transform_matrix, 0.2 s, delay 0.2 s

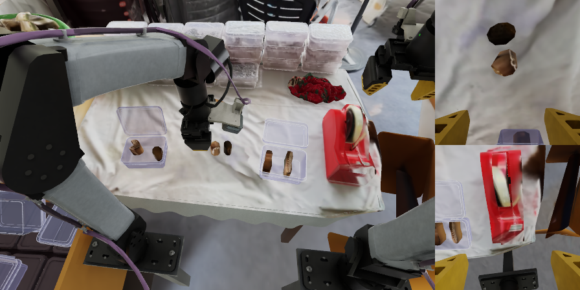R 286 -270 233, 14 -2 -99, -12 -99 0, 68. L 267 104 91, 8 -4 -100, -100 -4 -8, 59. Camera -83 7 548, 57 11 -82, 11 -99 -5
right matrix: 0.984 -0.116 0.136 0.286 -0.115 -0.993 -0.019 -0.270 0.137 0.003 -0.991 0.233; gripper: 0.068
left matrix: 0.037 -0.996 0.083 0.267 -0.998 -0.040 -0.040 0.104 0.043 -0.081 -0.996 0.091; gripper: 0.059

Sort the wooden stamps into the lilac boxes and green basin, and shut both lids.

right gripper: 0.070
left matrix: 0.103 -0.990 0.094 0.276 -0.993 -0.108 -0.051 0.080 0.061 -0.088 -0.994 0.078; gripper: 0.065
